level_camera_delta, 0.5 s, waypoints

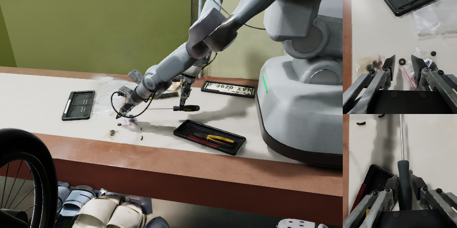R 40 678 1214, -25 96 -14, 3 15 99, 30. L -233 704 1186, -60 75 28, 42 0 91, 33. Camera 754, 0 51 86, 100 0 0

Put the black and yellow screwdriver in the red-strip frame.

R633497397486552494470 L500500500500500500499
